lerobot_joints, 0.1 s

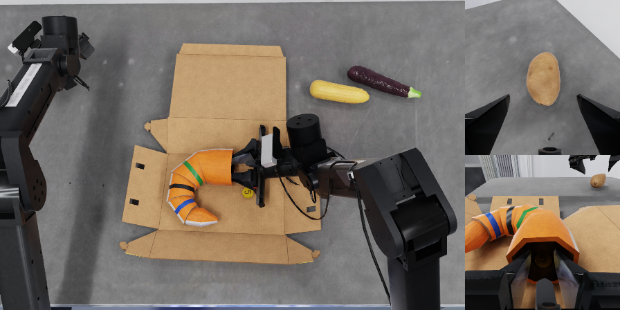R joints 23 127 64 26 -60 -33, 373 15 31, 4 95 -30, 100 -4 -1, 28. L joints 3 136 116 -30 -26 -44, 599 396 70, 54 45 -71, 76 -62 19, 85. Camera -15 -15 848, 46 2 -89, 2 -100 -1
{"right_j1.pos": 22.8, "right_j2.pos": 127.2, "right_j3.pos": 63.7, "right_j4.pos": 26.1, "right_j5.pos": -60.2, "right_j6.pos": -32.6, "right_grip.pos": 32, "left_j1.pos": 2.5, "left_j2.pos": 136.5, "left_j3.pos": 115.7, "left_j4.pos": -29.6, "left_j5.pos": -25.8, "left_j6.pos": -44.2, "left_grip.pos": 97}

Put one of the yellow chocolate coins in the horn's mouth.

{"right_j1.pos": 18.2, "right_j2.pos": 122.9, "right_j3.pos": 60.8, "right_j4.pos": 18.1, "right_j5.pos": -62.9, "right_j6.pos": -39.1, "right_grip.pos": 32, "left_j1.pos": 2.5, "left_j2.pos": 136.5, "left_j3.pos": 115.7, "left_j4.pos": -29.6, "left_j5.pos": -25.8, "left_j6.pos": -44.2, "left_grip.pos": 98}
